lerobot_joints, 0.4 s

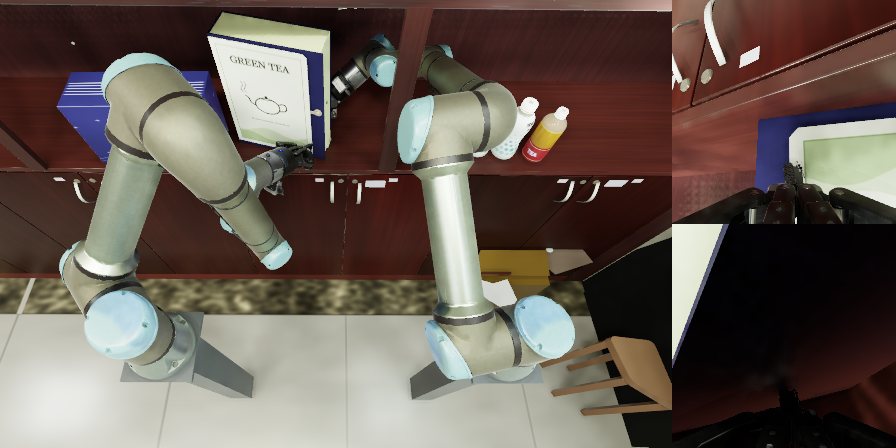R joints 101 -32 54 -92 -36 26, 675 89 51, -37 76 -54, 55 65 53, 0. L joints 40 -50 132 -233 -76 -7, 542 74 68, 74 -48 -47, 54 84 0, 0. Camera -181 1 947, 48 -1 -88, 0 -100 1
{"right_j1.pos": 100.8, "right_j2.pos": -31.5, "right_j3.pos": 54.4, "right_j4.pos": -91.8, "right_j5.pos": -36.3, "right_j6.pos": 25.6, "right_grip.pos": 0, "left_j1.pos": 40.5, "left_j2.pos": -50.3, "left_j3.pos": 132.1, "left_j4.pos": -233.3, "left_j5.pos": -75.9, "left_j6.pos": -7.4, "left_grip.pos": 0}

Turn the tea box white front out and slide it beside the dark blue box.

{"right_j1.pos": 102.3, "right_j2.pos": -28.0, "right_j3.pos": 48.0, "right_j4.pos": -82.9, "right_j5.pos": -34.5, "right_j6.pos": 18.4, "right_grip.pos": 0, "left_j1.pos": 39.0, "left_j2.pos": -50.7, "left_j3.pos": 132.6, "left_j4.pos": -233.0, "left_j5.pos": -73.6, "left_j6.pos": -8.7, "left_grip.pos": 0}
